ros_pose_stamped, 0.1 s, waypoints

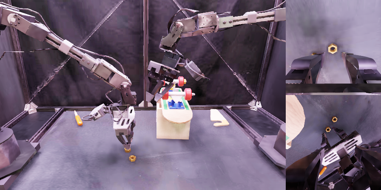R 64 -13 205, -15 31 -94, -81 50 30, 53. L 83 72 32, 3 0 -100, 99 -11 3, 35. Camera -467 43 409, 94 -4 -34, -4 -100 0
right_pose: {position: {x: 0.0640, y: -0.0126, z: 0.2046}, orientation: {x: -0.467, y: 0.866, z: 0.177, w: 0.007}}
right_gripper: {position: 0.0534}
left_pose: {position: {x: 0.0831, y: 0.0716, z: 0.0324}, orientation: {x: 0.746, y: 0.665, z: 0.012, w: 0.010}}
left_gripper: {position: 0.0350}

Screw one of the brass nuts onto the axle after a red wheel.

right_pose: {position: {x: 0.0649, y: -0.0120, z: 0.2044}, orientation: {x: -0.471, y: 0.864, z: 0.178, w: 0.007}}
right_gripper: {position: 0.0541}
left_pose: {position: {x: 0.0850, y: 0.0745, z: 0.0157}, orientation: {x: 0.747, y: 0.665, z: 0.017, w: 0.005}}
left_gripper: {position: 0.0344}
